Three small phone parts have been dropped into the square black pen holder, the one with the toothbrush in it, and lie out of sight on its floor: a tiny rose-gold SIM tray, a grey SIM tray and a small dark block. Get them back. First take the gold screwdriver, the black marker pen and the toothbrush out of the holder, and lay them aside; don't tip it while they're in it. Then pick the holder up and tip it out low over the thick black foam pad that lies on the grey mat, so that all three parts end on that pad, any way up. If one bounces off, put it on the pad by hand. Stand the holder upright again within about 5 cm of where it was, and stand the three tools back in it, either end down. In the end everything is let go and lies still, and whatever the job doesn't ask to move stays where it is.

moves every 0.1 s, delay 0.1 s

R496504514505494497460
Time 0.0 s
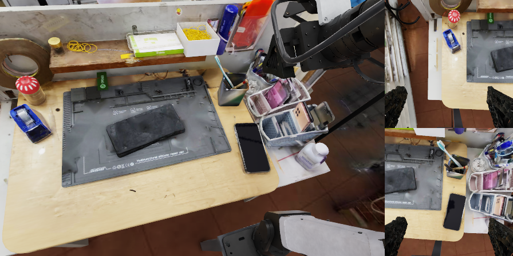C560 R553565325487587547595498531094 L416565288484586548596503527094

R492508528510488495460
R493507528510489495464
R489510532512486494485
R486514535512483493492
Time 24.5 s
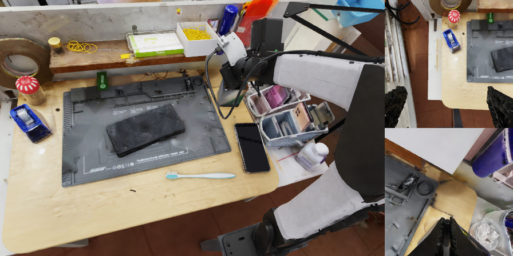C560 R540614371475573563576474560008 L416565288484586548596503527094

R488437498497500498493
R488436496498498497493
R489456483495494493493
R490478471491490489493
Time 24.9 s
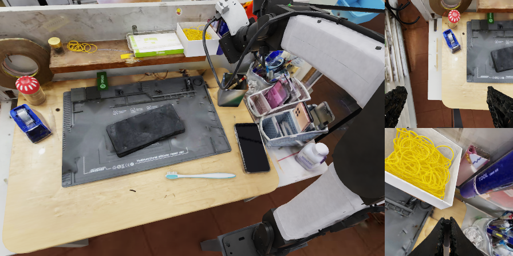C560 R534593375474572565575472560008 L416565288484586548596503527094

R491504456486486485493
R492513450484484483493
R492514449486482483493
R492510450487482483493
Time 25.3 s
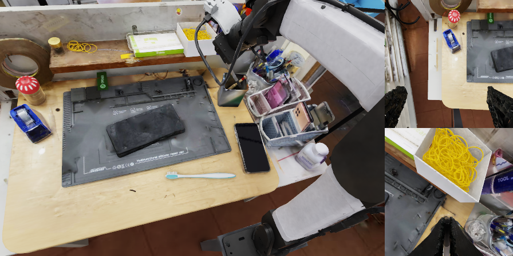C560 R529597364476584549562474574008 L416565288484586548596503527094

R492510451489482483493
R493513450488482483493
R498509463491487488493
R500515463491487488493
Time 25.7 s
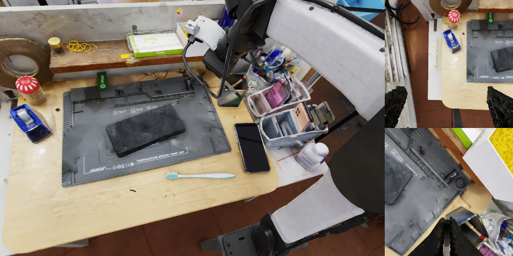C560 R524601353480591537545475586008 L416565288484586548596503527094

R501521461490487487493
R500520464490488488493
R498524461489487488493
R499527462489487487493
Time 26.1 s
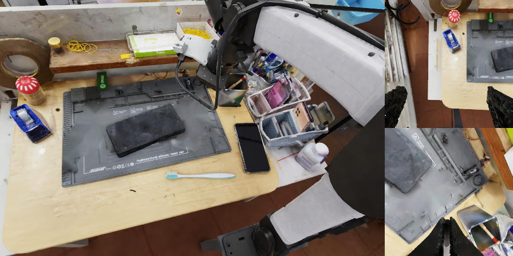C560 R521605346484594529533477592008 L416565288484586548596503527094

R501528463489489487493
R500531463489488487493
R501535463488488487493
R502537463487488486493
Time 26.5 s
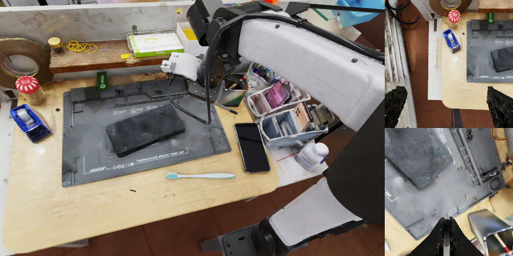C560 R517612337490597522521481596008 L416565288484586548596503527094

R500540462487488486493
R499543462486487485493
R501542463487488486493
R501541469489489487493
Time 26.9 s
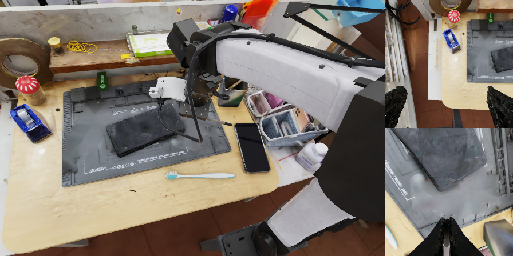C560 R513622328497599512507489599008 L416565288484586548596503527094

R503538474491491489493
R502535480493493491493
R503530484494494493493
R506526487495495494493
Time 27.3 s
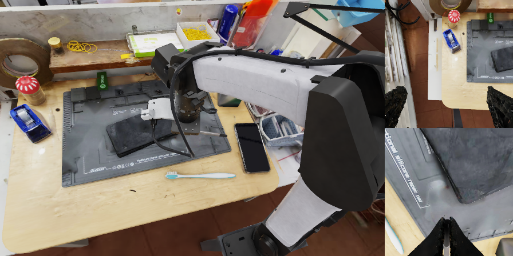C560 R510631322503600506500494600008 L416565288484586548596503527094

R509523489495497494493
R511522489495497494493
R511521489495497494493
R511520488495497494493
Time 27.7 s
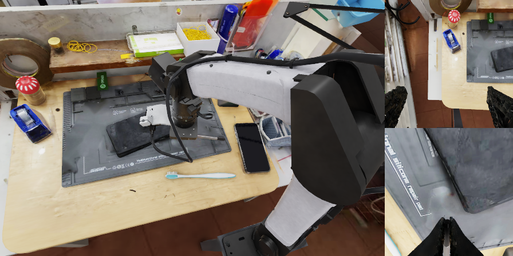C560 R511635322504600505499495600008 L416565288484586548596503527094

R511519488495497494493
R511519488494497494493
R512517488494497494493
R511515489495498495493
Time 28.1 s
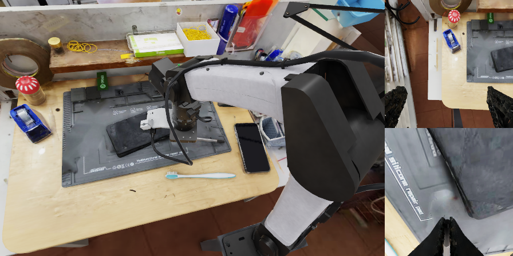C560 R511638321505600504499496600008 L416565288484586548596503527094

R511512489495498495493
R511511489495498495493
R511510489495498495493
R511510489495498495493
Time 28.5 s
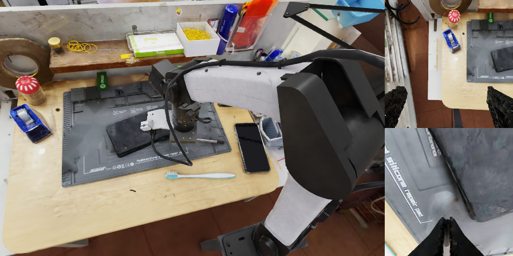C560 R511638321505600503499497600008 L416565288484586548596503527094

R510508490496498496493
R507506492497498497493
R505504493497499498493
R503502496
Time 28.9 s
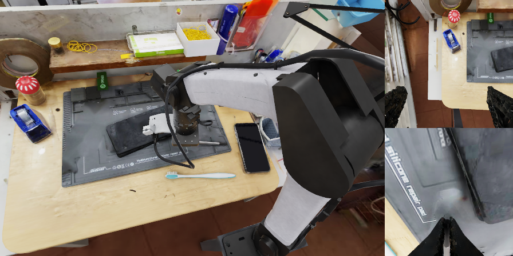C560 R513640319508600502497499600008 L416565288484586548596503527094

R502501496
R501500497
R501500497
R501500497
R501500498
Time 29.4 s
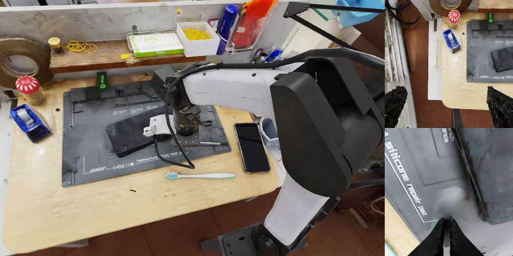C560 R514641319510600501496499600008 L416565288484586548596503527094

R500499498
hold
hold
hold
hold
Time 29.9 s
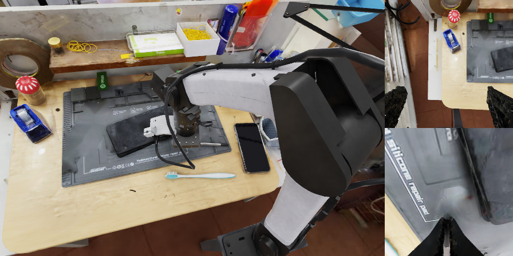C560 R514641319510600500496500600008 L416565288484586548596503527094

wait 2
R499499501500500500523
R499499501500500500523
R499499501500500500518
hold
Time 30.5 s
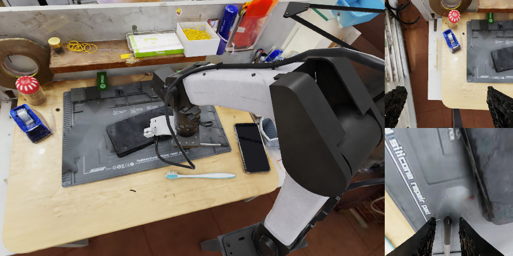C560 R514641318510600499496501600030 L416565288484586548596503527094

R499499502
R499499502
R504482501500497498500
R510465501499494496500
R521454518503491494500
R531448536508488494500
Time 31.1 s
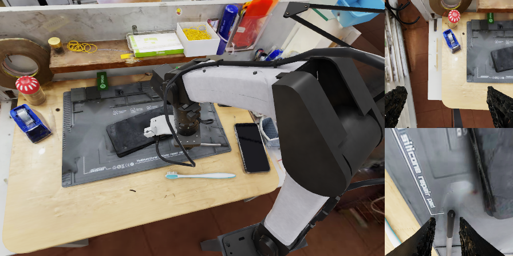C560 R514636318512599497492504600030 L416565288484586548596503527094

R538452543511488494492
R540458544511488493492
R536463539511488493495
R526470530509490494500
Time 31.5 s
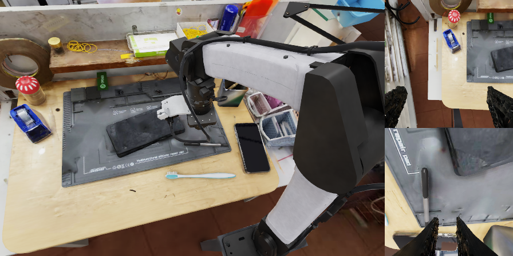C560 R524626330516599504484499599023 L416565288484586548596503527094

R526472531510491494500
R528471535511491494500
R531470541513491494500
R527473536512493495500
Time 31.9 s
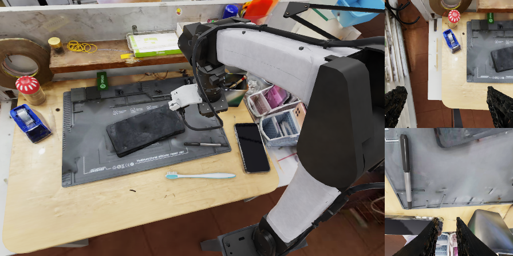C560 R530622338518598510477495597023 L416565288484586548596503527094

R527476537512492495500
R528477541513492495500
R531476549515492494500
R525478545515493495500
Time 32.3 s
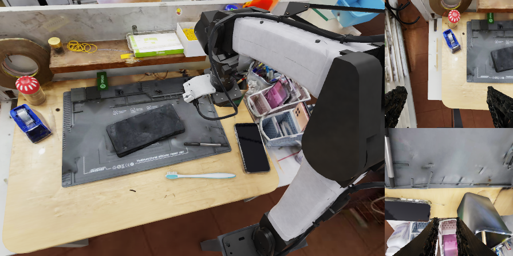C560 R538618345520597515470492595023 L416565288484586548596503527094

R524482544514493495500
R524487541513494494500
R525488542513495494500
R524489540513496494500
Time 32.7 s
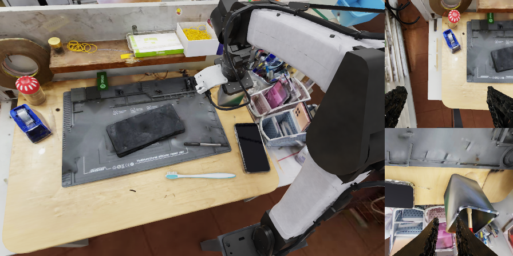C560 R545616352522595522465487593023 L416565288484586548596503527094

R518489534511497495500
R516489531511498496500
R515489529510499496500
R516490527510500496500
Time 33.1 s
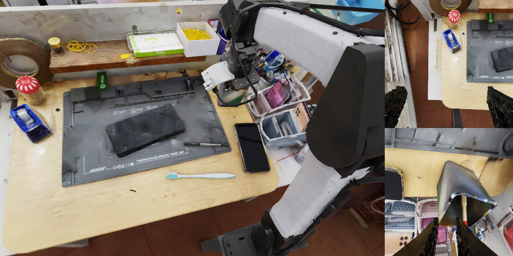C560 R548616356523594524461486591023 L416565288484586548596503527094

R516490526509501496500
R516490525509501496500
R516490525510501497500
R516490524510501497500
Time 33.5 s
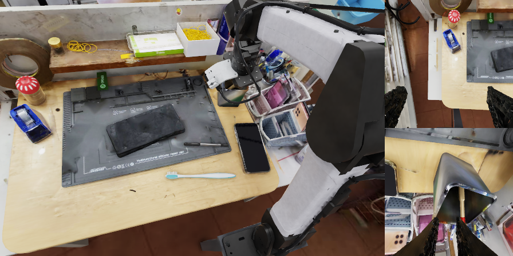C560 R551616358523594525461485591023 L416565288484586548596503527094

R514490523509501497500
R511490520509501497500
R509491519508501497500
R508490519508502497500
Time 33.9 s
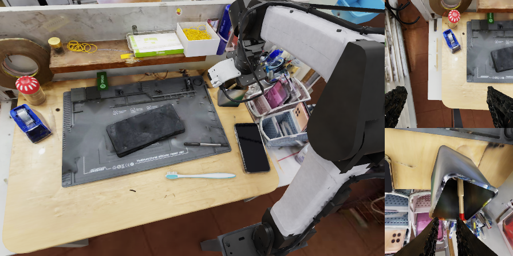C560 R552616360524594526460485591023 L416565288484586548596503527094

R508491518508502497500
R508490518508502497500
R507491515507502497500
R506493511505501498500
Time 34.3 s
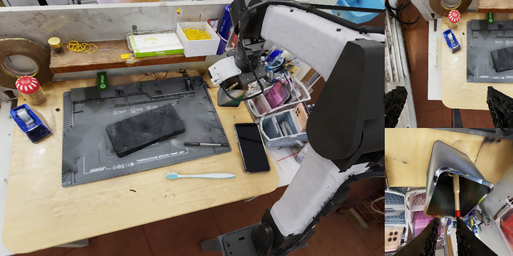C560 R553614363525592530461482590023 L416565288484586548596503527094

R503496506503500499500
R501500502
hold
hold
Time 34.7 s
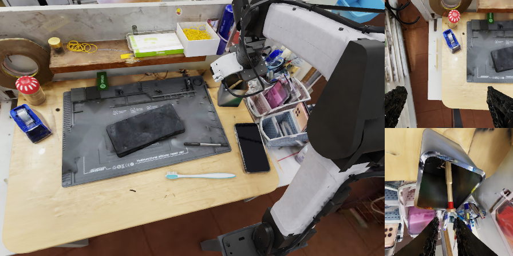C560 R554613365526591533461479590023 L416565288484586548596503527094

R500501498
R500502498
R499502498
R500501498
R500501498
R500501498
R499501498
R499510504501500500500
R498519511503500501500
R498519510
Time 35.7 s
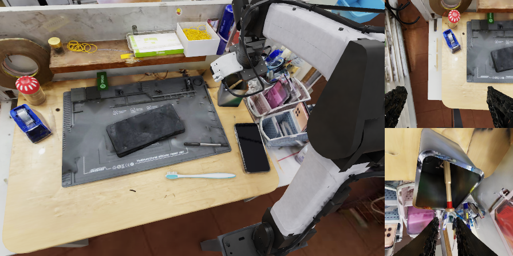C560 R554614366526590534461478589023 L416565288484586548596503527094

R498524508
R499523507
R499522507
R499519505
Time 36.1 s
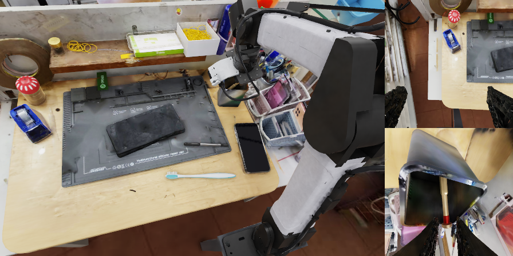C560 R554621367526590535461477589023 L416565288484586548596503527094

R500516503500500500500
R500514502
R500514501499500500500
R500515500
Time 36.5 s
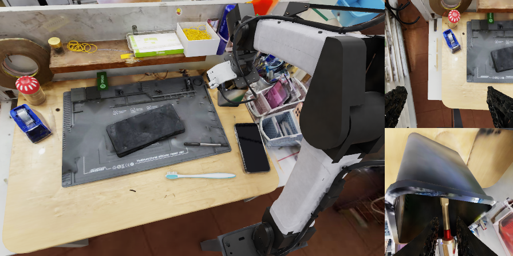C560 R554624368526590534461477589023 L416565288484586548596503527094

R501515500498500500500
R501515499
R501513499
R500510499
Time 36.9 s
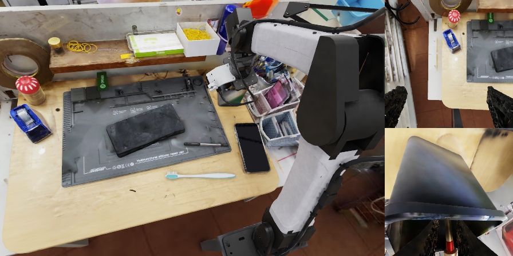C560 R554627368527590533461478590023 L416565288484586548596503527094

R500508499
R500507499
R500507499
R500507499
R500507499
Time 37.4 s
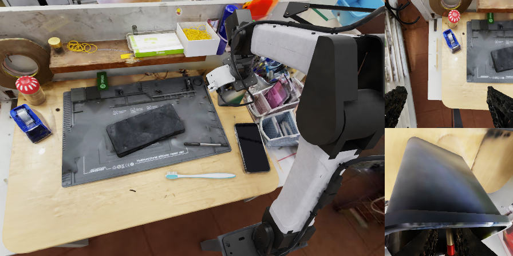C560 R554627368527590534461478590022 L416565288484586548596503527094

R500506499
R500506498
R500506498
R500505498
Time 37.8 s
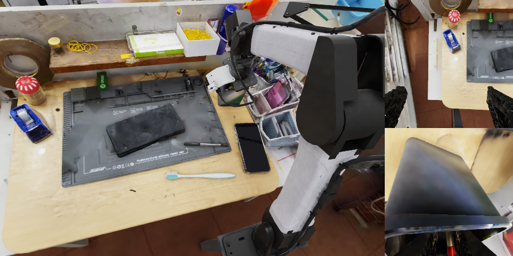C560 R554627368527590534461478589021 L416565288484586548596503527094

R500505498
R500505498
R500505498
R500505498
R500505498
R500505498
R500505498498500500479
R500505498498500500479
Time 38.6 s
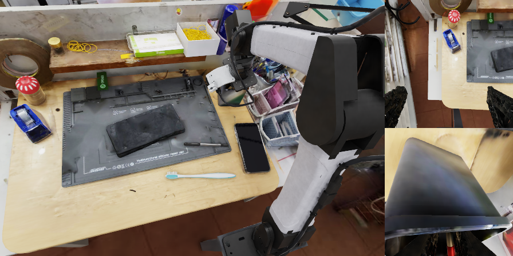C560 R554628368527590534461478589010 L416565288484586548596503527094

R500502498498500500492
R499502496498500501492
R499502496498500501492
R500500500500500500492
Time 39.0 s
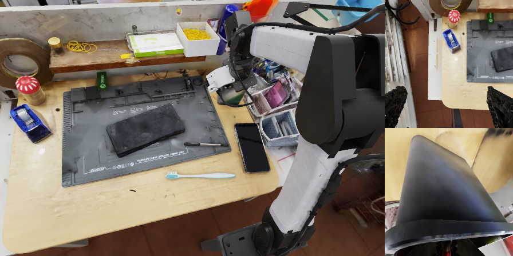C560 R554628369527590534461478589009 L416565288484586548596503527094

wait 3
R505484494498500495492
R510469488496501490492
R510448490497500487492
R510428493500500484492
R506416498504502486492
R502411497507503488492
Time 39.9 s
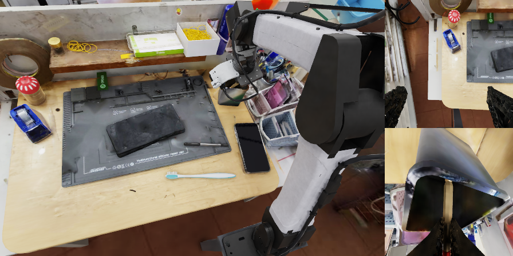C560 R557617368536588530461485591009 L416565288484586548596503527094

R495424490507509496492
R490440482508515504492
R488457476507520510492
R486466474507522514492
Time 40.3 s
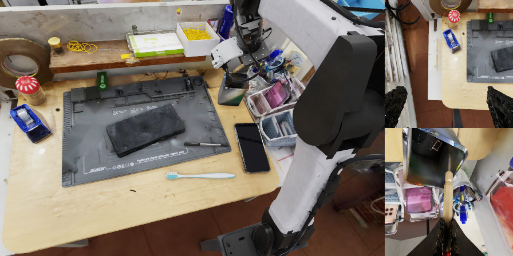C560 R555604367538587530470481593009 L416565288484586548596503527094

R482467475508522518492
R479467477510522521492
R478468478511522522492
R477468479513522522492
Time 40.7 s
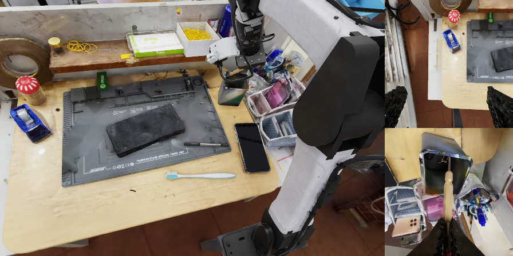C560 R552604362531592524494477597009 L416565288484586548596503527094

R478475479512521522492
R478483479510521522492
R477489483511521523492
R477491487512521523492
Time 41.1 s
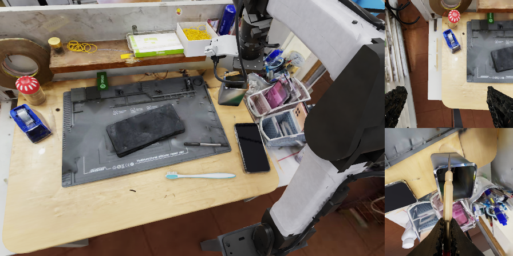C560 R549605355520596520519476595009 L416565288484586548596503527094

R478493491514521524492
R478493495515521524492
R478495498515522524492
R478496500516522524492
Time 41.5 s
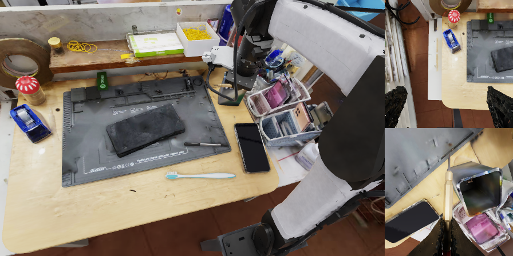C560 R545613348507598519542480589009 L416565288484586548596503527094

R479498502516522525492
R480499503516522525492
R480499507516523525492
R481499509517523525492
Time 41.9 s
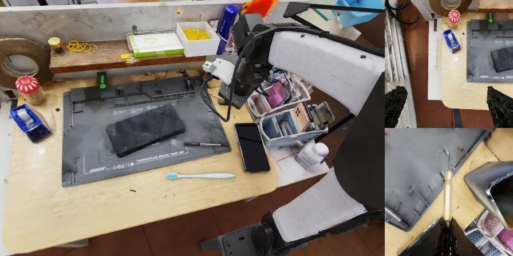C560 R542623342495598521563487577009 L416565288484586548596503527094

R481499510517522525492
R481499511518522524492
R482499513518518521492
R484498515517515518492
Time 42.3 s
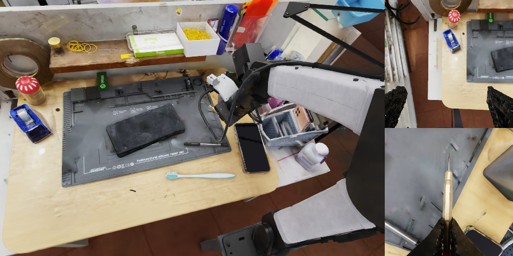C560 R540634336485595526579496561009 L416565288484586548596503527094

R486492519517511515492
R487488520515507511492
R489485520514503508492
R491485518512502506492
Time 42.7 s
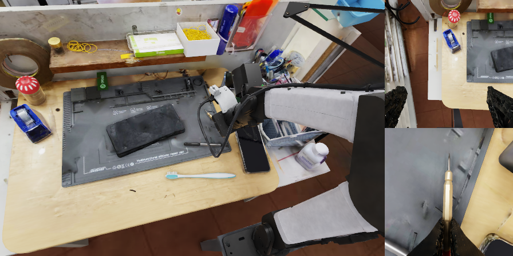C560 R539640335480593531584500554009 L416565288484586548596503527094

R492488515510501505492
R493489513508500504492
R493490512507500504492
R494493510506500503492
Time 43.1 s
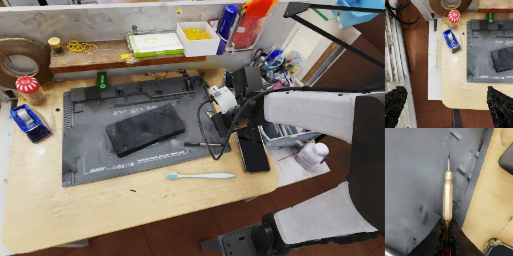C560 R539641336479592533585500553009 L416565288484586548596503527094

R495495509505500503492
R495496507505500502492
R496496506504500502492
R496495505504500502492
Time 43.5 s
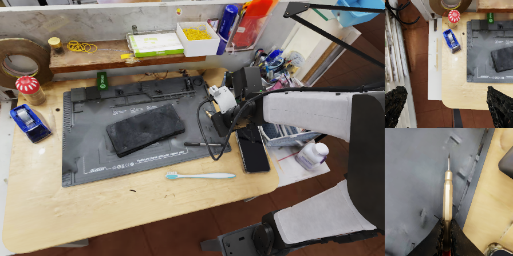C560 R538641336478591535584500554009 L416565288484586548596503527094

R497496504503500502492
R497495504503500502492
R497495504503500502492
R497496504503500501492
